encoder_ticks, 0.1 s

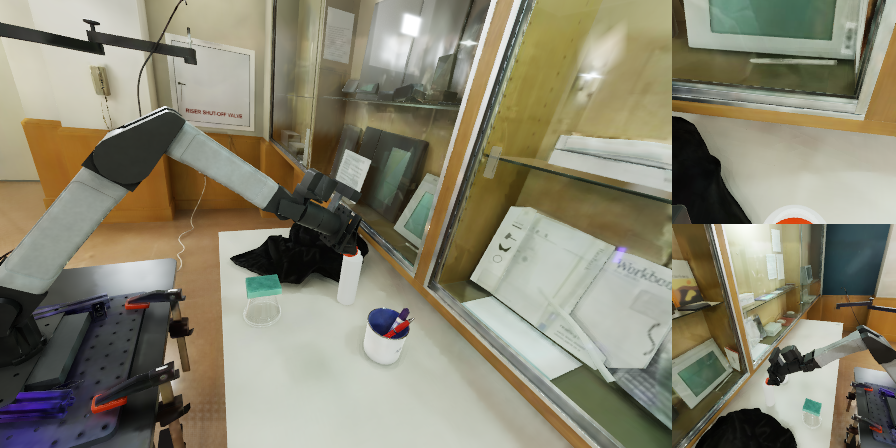R joints 6 129 94 8 -1 -1, 616 67 181, 88 11 -45, 12 -99 0, 39. Camera 283 -463 527, 43 80 -41, 90 -42 13
2115,3518,3121,2139,2035,2042,39

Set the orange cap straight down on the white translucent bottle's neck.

2118,3520,3137,2151,2043,2045,34
